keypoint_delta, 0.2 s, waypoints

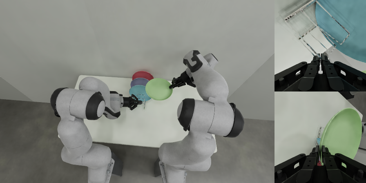R 227 927 581, -63 77 -12, -76 -64 -13, 6. L -4 1076 534, 88 44 19, 15 -61 78, 3. Camera 1181, -2 86 51, 100 2 0

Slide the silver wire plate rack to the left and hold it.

R500500500495496499505504501 L458497498500503497502498504
